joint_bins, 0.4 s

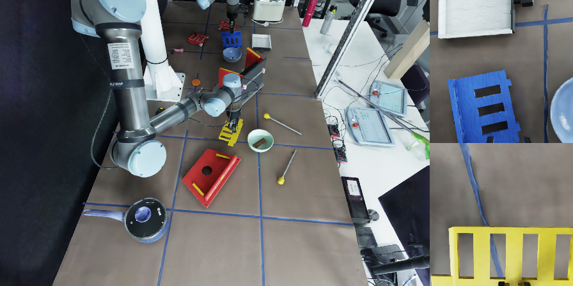R joints 42 -81 107 -78 110 -106, 465 -377 83, 13 -4 -99, 27 96 0, 22. L joints -44 -100 -121 -74 -108 -51, 419 435 166, 4 28 -96, -2 -96 -28, 33. Camera 404 -1125 1024, -3 57 -82, 100 7 1

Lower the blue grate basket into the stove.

128 128 128 128 128 128 0 122 132 132 129 123 127 94
